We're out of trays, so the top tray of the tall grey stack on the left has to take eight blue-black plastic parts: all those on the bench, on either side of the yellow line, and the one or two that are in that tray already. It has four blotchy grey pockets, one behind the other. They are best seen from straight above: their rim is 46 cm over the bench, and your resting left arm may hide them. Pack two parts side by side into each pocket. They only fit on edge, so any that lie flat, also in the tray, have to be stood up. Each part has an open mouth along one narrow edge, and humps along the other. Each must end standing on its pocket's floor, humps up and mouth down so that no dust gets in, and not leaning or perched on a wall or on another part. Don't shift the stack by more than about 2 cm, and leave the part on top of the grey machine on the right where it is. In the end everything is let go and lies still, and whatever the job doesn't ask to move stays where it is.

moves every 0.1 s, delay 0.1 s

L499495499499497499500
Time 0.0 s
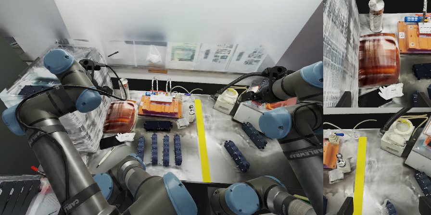C550 R608629370500587549600502496088 L429635380504589544600499492088

L498490499498493499500
L495475497496485497495
L493466497495478495495
L490456496494472493490
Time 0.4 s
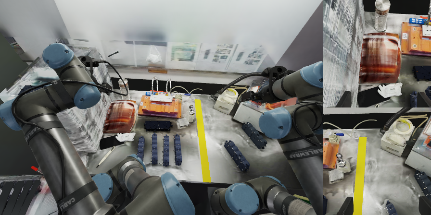C550 R608629370500587549600502496088 L428628379500591541600496508083

L490455496493470493495
L488454495492470493492
L487455495492470493500
L481459495492470493493
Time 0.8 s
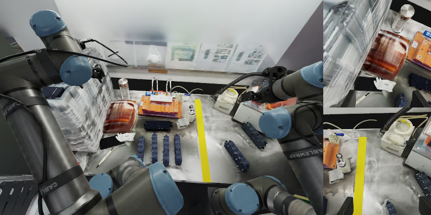C550 R608629370500587549600502496088 L423612378494595531589491545074

L477461495492469494500
L467466495492469493495
L461469495493469493500
L451476495493469493500
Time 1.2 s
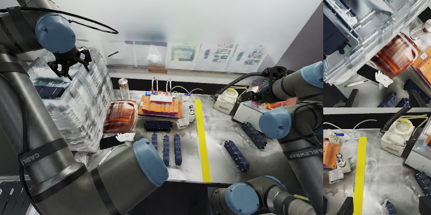C550 R608629370500587549600502496088 L413598376493598519565490576069

L445480495492469494500
L437485495492470493500
L432487495492470493500
L438491496494473494500
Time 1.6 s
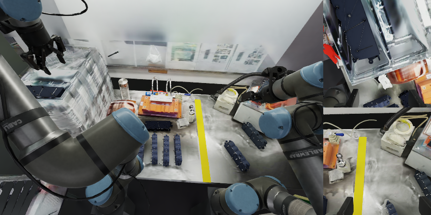C550 R608629370500587549600502496088 L388592375496600506527496596069

L445492497494476495500
L463495497496484496500
L474496498497489497500
L490499499499495499500
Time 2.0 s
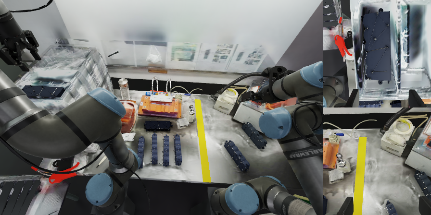C550 R608629370500587549600502496088 L376590375500600501508499600069

L495499500
hold
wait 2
L497503496
L495506492
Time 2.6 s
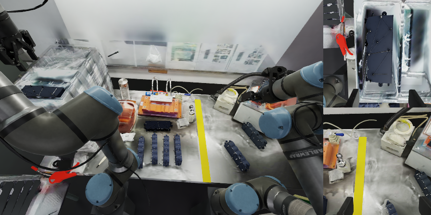C550 R608629370500587549600502496088 L375590374500600500506500600069

L489515481
L485522473
L479532462
L476536458
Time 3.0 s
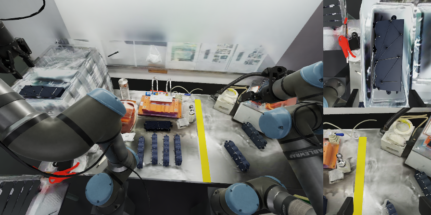C550 R608629370500587549600502496088 L369597366500600500506500600069

L479537463
L485536473500501500500
L493535486
L496536492
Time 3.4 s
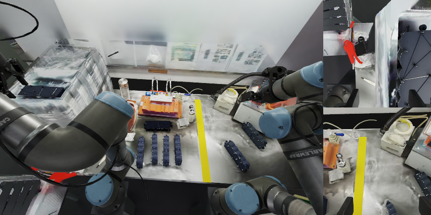C550 R608629370500587549600502496088 L363612355500600500506500600069

L498528497
L499521498
L500509500
L500504500
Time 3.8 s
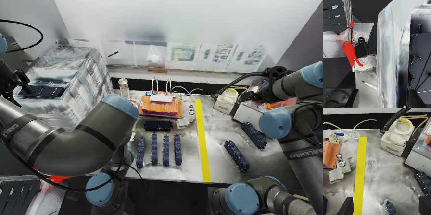C550 R608629370500587549600502496088 L363619354500600500506500600069

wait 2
L500503502
L500507503
L501510503
L501511500
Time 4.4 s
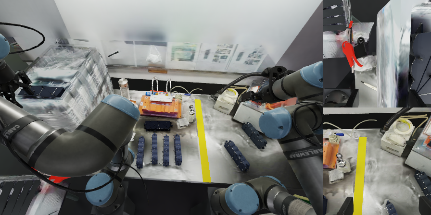C550 R608629370500587549600502496088 L363621355500600500506500600069

L501511498
L500511497
L500510498
L500510499
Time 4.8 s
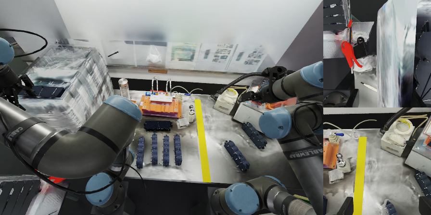C550 R608629370500587549600502496088 L363625354500600500506500600069

L500510501
L500510502
L500510505
L501509507
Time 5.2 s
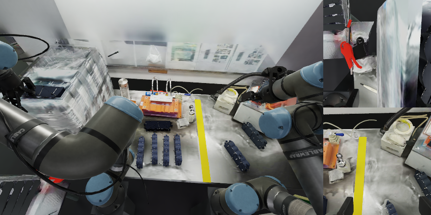C550 R608629370500587549600502496088 L363628355500600500506500600069

L501506508
L500504507
L500502506
L500501505
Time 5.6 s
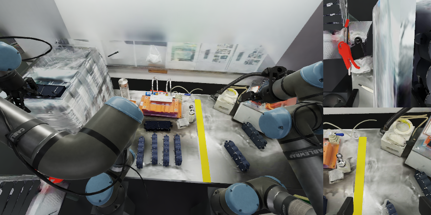C550 R608629370500587549600502496088 L363630357500600500506500600069

L500497503
L500495503
L500491503
L501490503
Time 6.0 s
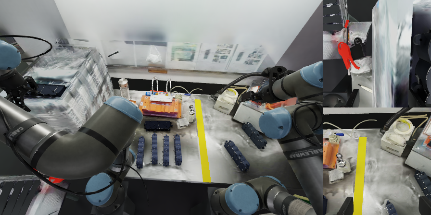C550 R608629370500587549600502496088 L363628358500600500506500600069

L501487504
L501487505
L501487507
L501488507
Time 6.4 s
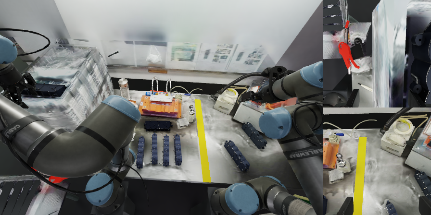C550 R608629370500587549600502496088 L363623359500600500506500600069

L502489508
L502489509
L502490510
L501491511
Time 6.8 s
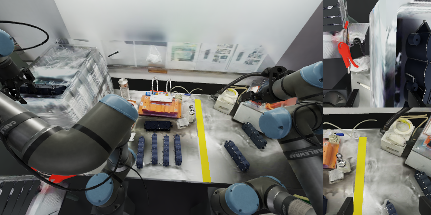C550 R608629370500587549600502496088 L363619362500600500506500600069

L501492512
L502493513
L502495514
L500500500
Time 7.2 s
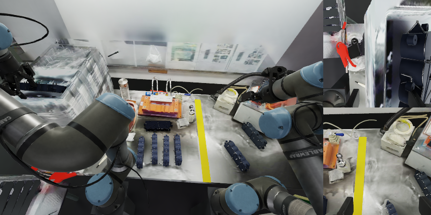C550 R608629370500587549600502496088 L363617365499600500506500600069

L500500500
L500504492
hold
hold
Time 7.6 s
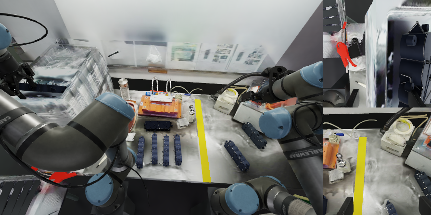C550 R608629370500587549600502496088 L363617364500600500506500600069

hold
hold
hold
hold
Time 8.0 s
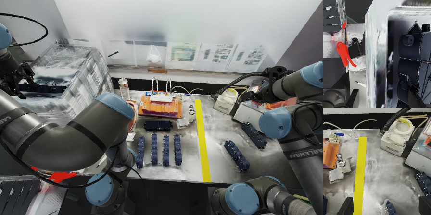C550 R608629370500587549600502496088 L363617364500600500506500600069

hold
L500501501
L500500502
L500499503
L500498505
L500498506
L500498507
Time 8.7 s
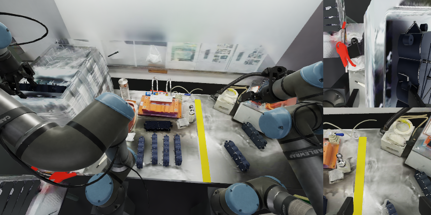C550 R608629370500587549600502496088 L363616365500600500506500600069

L500498507
L500499508
L500499508
L500500509
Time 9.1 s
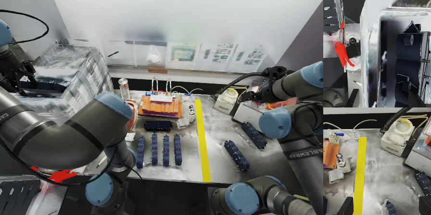C550 R608629370500587549600502496088 L363615368500600500506500600069

L500500509
L500501509
L500501509
L500501509
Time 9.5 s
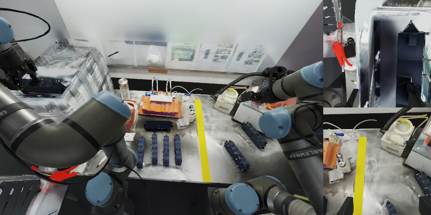C550 R608629370500587549600502496088 L363616371500600500506500600069

L499500509
L499500508
L499500508
L499494507
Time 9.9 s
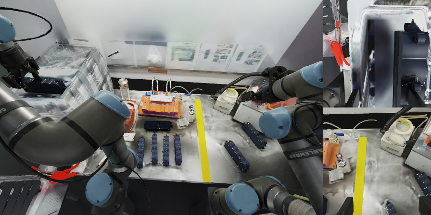C550 R608629370500587549600502496088 L364616374501600500506500600069

L498487507
L499481506
L500481506
L500488503
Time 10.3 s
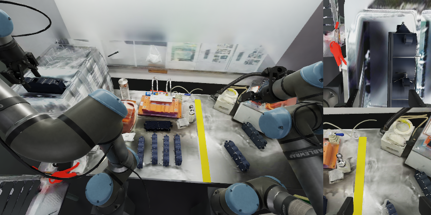C550 R608629370500587549600502496088 L364611376500600500506500600069

L499495501
hold
hold
R501506498499499500500 L502494500
R503512495498498500500 L504487500
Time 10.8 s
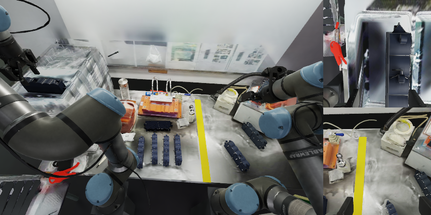C550 R608630370500587549600502496088 L364609377500600500506500600069

R506529489496495499500 L518485499501503502500
R509540484495493498500 L531488497502506503500
R512556478493491498492 L553493495504510505500
R514562475492490498492 L564495494505513505500
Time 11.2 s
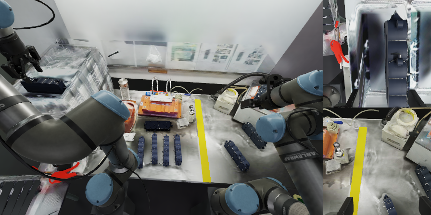C550 R611643365498590543600500504087 L374605375498600502512498599069

R515568473491489498488 L574498494506515506500
R514568473491489498500 L575498493506516506500
R514568473491489498491 L576500493506515507495
R515568472492489498495 L576501493506516506495
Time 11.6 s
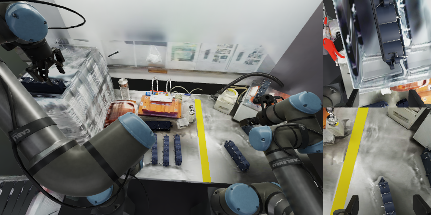C550 R616668355495595532599500517075 L401604372492599511531492595069

R515568473492489498491 L575509493506516507494
R515569473491489498500 L573515492506516507500
R513567477491490498493 L570527492506516507500
R512565479492491498500 L567533492506516506500
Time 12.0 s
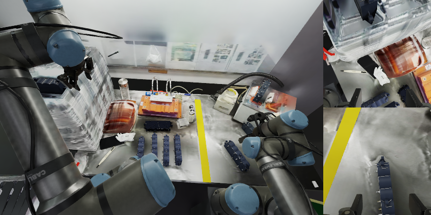C550 R621695345493598520595500532065 L431611368487597522553488584063

R506558489495494498500 L562542492506516506500
R502553495497496499500 L559546492506516506500
R499538501 L556550492506515506500
R500527501 L555551492507515506500
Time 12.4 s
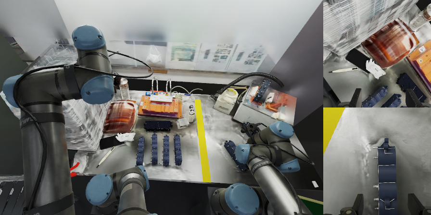C550 R622712343494599516593500536063 L452629364486594531569487571063

R500512502 L555552492507515506500
R500506501 L555552492507516507500
L555551492506516507500
L555551492506516506500
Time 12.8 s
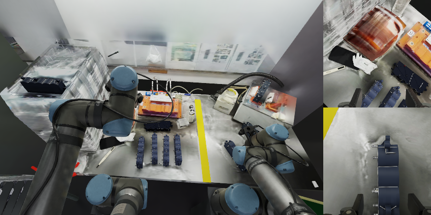C550 R622714343494599516593500536063 L469645361486590541581487557063

L555551492506516506500
L556553492506516506500
L556552492506516506500
L556552492506516506500
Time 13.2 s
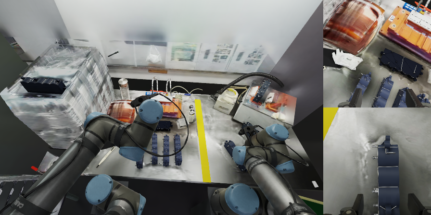C550 R622714343494599516593500536063 L492666357489586551593490536063

L556552492506516506500
L556553492506515506500
L556553492506515506500
L556552492506515506500
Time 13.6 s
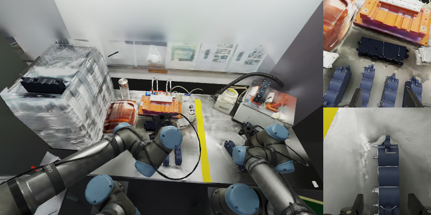C550 R622714343494599516593500536063 L512686353494581559599495517063

L552553493506514506500
L549553494505513505500
L533552498504509503500
L520551502502506502500
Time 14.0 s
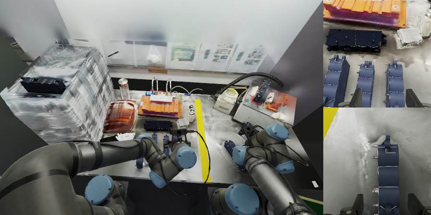C550 R622714343494599516593500536063 L528705351499577564600500502063

L505539505
L502528504
L500511503
L500505501
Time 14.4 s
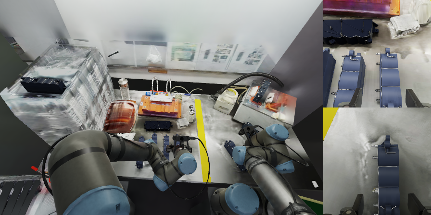C550 R622714343494599516593500536063 L528714352499577564600501500063

hold
hold
R503503500 L506500504
R506507500 L511501506
R505512500 L511507506
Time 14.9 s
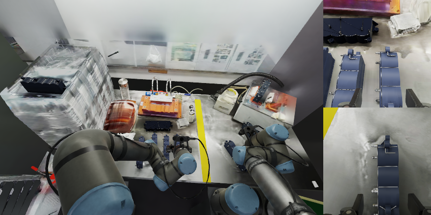C550 R623716343494599516593500536063 L531714353499577564600501500063

R503514500 L506513503
R501515500 L502516502
R501515500 L500515501
R500514500 L500509500
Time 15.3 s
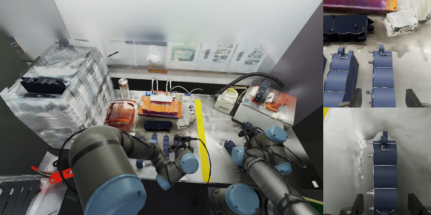C550 R624720343494599516593500536063 L532719354499577564600501500063

R500513500 L500503500
R500508500
R500503500
R500500500501499500460 L500499501500500500460
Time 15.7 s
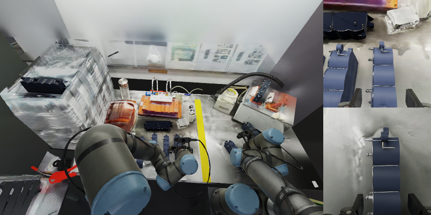C550 R624724343494599516593500536063 L532720354499577564600501500063

R500500500501499500460 L500499501500500500460
R500500500501500500460 L500500501500500500460
R500499500500500500460 L500500500500500500460
R500499500500500500466 L500500500500500500466
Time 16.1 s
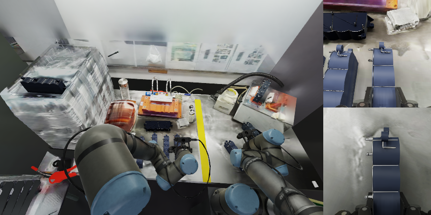C550 R624724343494598516593500537035 L532720354499577564600501500034

R500499500500499500466 L500500500500500500466
R500499501500500500466 L500500500500500500466
hold
hold
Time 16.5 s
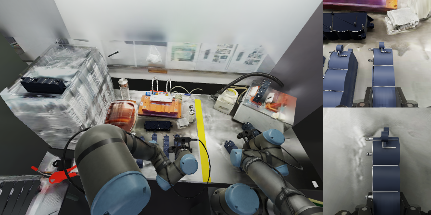C550 R624723343494598516593500537035 L532720354499577564600501500034

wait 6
R500494500 L500494500
R500487500 L500487500
R500470500 L500467500
R500458500 L500453500
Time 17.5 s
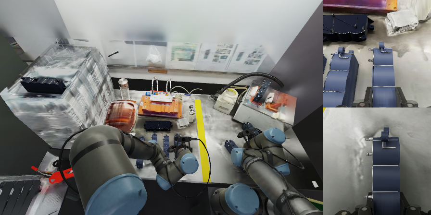C550 R624720343493599515593500537035 L532716354499577564600501500034

R490453501501501500490 L498435502501499499490
R481458501501503500490 L496429504500498500490
R466474502500505500490 L485427513500493500490
R459485502500506500490 L476431521500490500490
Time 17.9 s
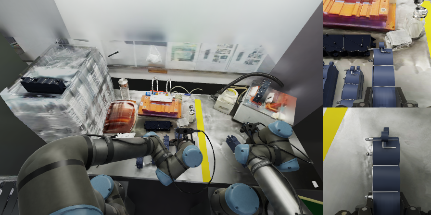C550 R618704344494598516594500534035 L530691355497577564600501503034

R452497502500506500490 L463441531501484500490
R452499500500507500490 L458447536501482500490
R452501501500507500490 L454452540500479500490
R452500501500507500490 L454452540500479500490
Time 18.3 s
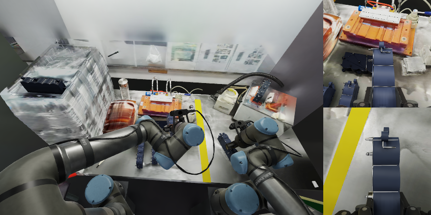C550 R598703345495598517597500525035 L514669370482577561596501527034

R453501501500506500490 L454452539500478500490
R453501501500506500490 L453453539500478500490
R453501501500506500490 L453452539500478500490
R452501501500507500490 L453453539500478500490
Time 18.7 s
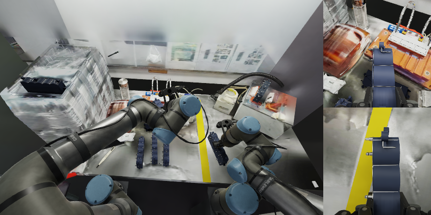C550 R583703346496598517598500519035 L500654383468577555587501550034

R452500501500507500490 L453453539500478500490
R452500502500507500490 L453454539500478500490
R452499502500507500490 L453453539500478500490
R452500502500507500490 L454454539500477500490
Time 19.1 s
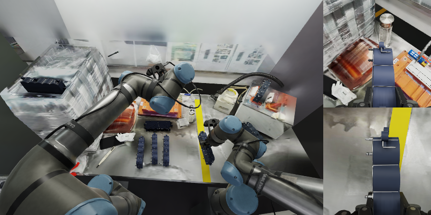C550 R566704347498599517599500510035 L484637397454577544570501571034

R452500502500507500490 L453453539500477500490
R452500502500506500490 L454454539500478500490
R451500502500506500490 L453453539500478500490
R451500502501506500490 L454454539500478500490
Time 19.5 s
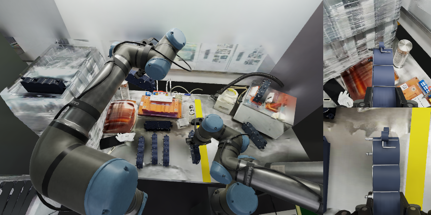C550 R546703348499599517600500501035 L466618413443577528544500590034

R455507502501506500490 L453455539500479501490
R458514502500506500490 L452456538500480501490
R472526501500504500490 L448461537500482500490
R483533501 L444464536500483500490
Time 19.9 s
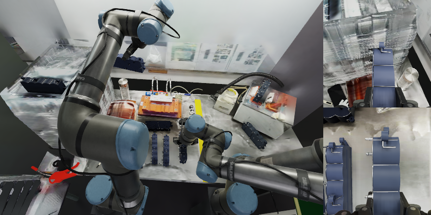C550 R533709349500598517600500495035 L449602428437577513521500598034

R496532500 L438474534499486500490
R499525500 L435479533499488500490
R500512500 L430489529500492500490
R500505500 L429494526500494500490
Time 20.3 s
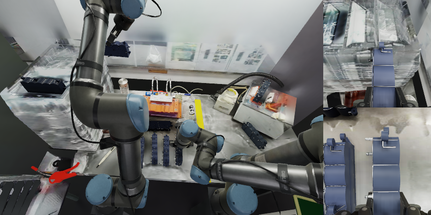C550 R532717349501598517600500495035 L425595440436577504508501600034

R500501500 L427502522
L427504522
L427508520
L427509520
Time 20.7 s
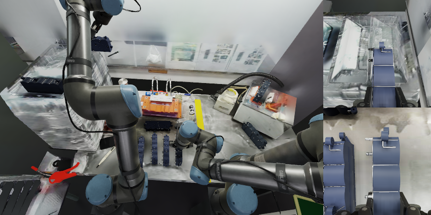C550 R532717349501598518600500495035 L399596448436577503506501600034

L426509519
L426509519
L432508518
L440507516
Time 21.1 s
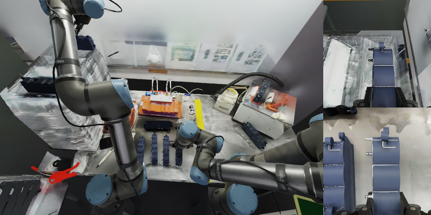C550 R532717349501598518600500495035 L377599454436577503506501600034

L458505512
L471504508
L488502504
L494501502
